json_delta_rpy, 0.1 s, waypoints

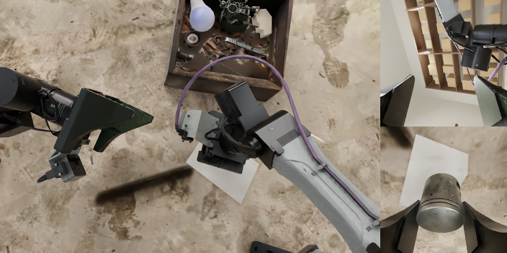R 204 -163 89, 2 22 -97, 100 7 3, 57. L 150 39 302, -16 -95 27, 27 -31 -91, 86. Camera 11 3 866, 27 -9 -96, 30 -94 17

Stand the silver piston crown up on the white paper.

{"right": {"position": {"x": -4.9, "y": -8.1, "z": -21.6}, "rotation": {"roll": -3.7, "pitch": 0.9, "yaw": 0.5}, "grip": 0.19}, "left": {"position": {"x": 0.0, "y": 0.0, "z": 0.2}, "rotation": {"roll": 0.4, "pitch": 0.6, "yaw": 0.4}}}
